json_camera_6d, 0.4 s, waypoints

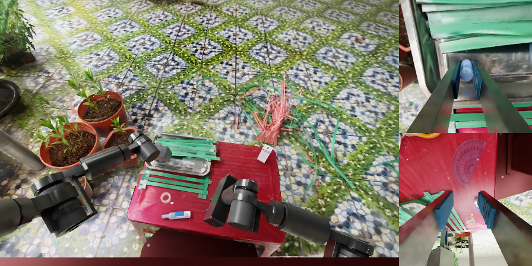R 40 270 697, -24 48 84, -42 73 -53, 37. L -186 122 894, 6 36 93, 98 17 -12, 17. Base. Camera 815, 0 -59 -81
{"right": {"position": [0.040, 0.270, 0.697], "rotation": [0.874, 0.485, -0.027, -0.423, 0.732, -0.534], "gripper": 0.037}, "left": {"position": [-0.186, 0.122, 0.894], "rotation": [0.205, -0.918, 0.338, 0.977, 0.173, -0.125], "gripper": 0.017}, "base": [0.000, 0.000, 0.000]}

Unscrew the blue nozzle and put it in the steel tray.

{"right": {"position": [0.040, 0.270, 0.697], "rotation": [0.874, 0.485, -0.027, -0.423, 0.732, -0.534], "gripper": 0.036}, "left": {"position": [-0.186, 0.120, 0.895], "rotation": [0.206, -0.920, 0.333, 0.977, 0.174, -0.125], "gripper": 0.011}, "base": [0.000, 0.000, 0.001]}
